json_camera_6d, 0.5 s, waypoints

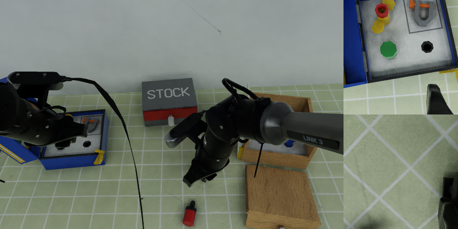R 73 127 634, -8 57 82, 72 -54 45, 14. L -209 40 554, 7 24 97, 100 4 -8, 32. Camera 581, -4 -67 -74
{"right": {"position": [0.073, 0.127, 0.634], "rotation": [-0.694, -0.623, 0.361, 0.715, -0.538, 0.446], "gripper": 0.014}, "left": {"position": [-0.209, 0.040, 0.554], "rotation": [0.055, -0.970, 0.237, 0.996, 0.037, -0.081], "gripper": 0.032}}

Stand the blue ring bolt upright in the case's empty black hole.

{"right": {"position": [0.100, 0.095, 0.584], "rotation": [-0.688, -0.627, 0.365, 0.721, -0.533, 0.443], "gripper": 0.019}, "left": {"position": [-0.209, 0.040, 0.554], "rotation": [0.054, -0.970, 0.237, 0.996, 0.035, -0.083], "gripper": 0.031}}
